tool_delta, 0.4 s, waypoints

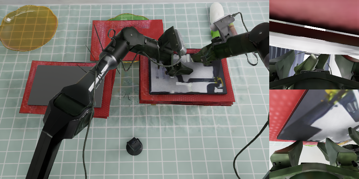R 202 670 464, -55 77 32, -72 -25 -65, 54. L 153 672 441, 86 52 0, -10 15 98, 89. Camera 813, -2 89 45, 100 2 0

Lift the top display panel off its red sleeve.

R501496504502500500501 L514464499504502502501
